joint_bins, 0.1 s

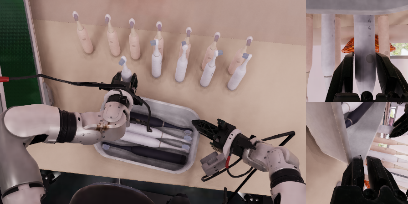R joints -43 -59 61 29 -56 -46 -34, 289 -104 76, 36 86 -37, 13 34 93, 6. L joints -83 46 -106 -10 70 21 -61, 370 74 105, 83 1 -56, -1 100 0, 24. Camera 71 -41 972, 27 5 -96, 18 -98 0

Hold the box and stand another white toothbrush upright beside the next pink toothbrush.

128 128 128 128 128 128 128 25 128 126 129 133 127 127 131 0
